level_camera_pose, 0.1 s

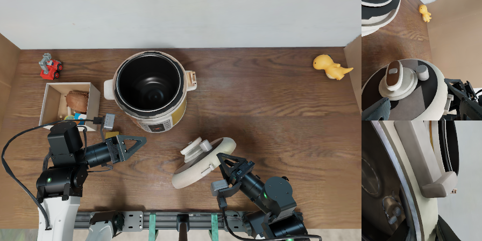R 112 611 58, -63 36 69, -2 -89 45, 19. L -123 569 101, 88 31 36, 38 -91 -14, 61. Camera 858, -1 96 27, 100 1 0
R528653264437536569498411545019 L469642275588531536538409486061

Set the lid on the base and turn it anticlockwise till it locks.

R526644263435529570495406534000 L472646274587533535539409489063
